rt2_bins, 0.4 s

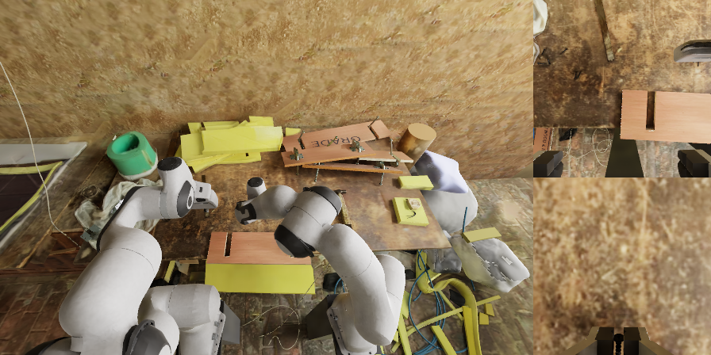R 476 67 24, 0 0 -100, 2 -100 0, 6. L 332 308 328, 2 1 -100, 0 -100 -1, 78. Camera -117 35 1091, 62 -2 -79, -4 -100 -1

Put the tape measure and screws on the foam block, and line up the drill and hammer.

0 128 128 128 128 128 128 242 128 128 128 128 128 128 0
